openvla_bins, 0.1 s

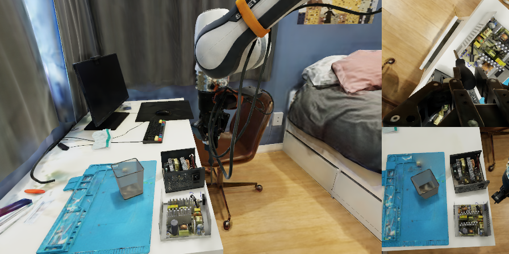R 60 54 629, 3 92 39, -74 29 -60, 20. Camera 535, -2 -92 -40

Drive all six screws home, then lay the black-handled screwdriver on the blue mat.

128 128 128 127 101 117 1
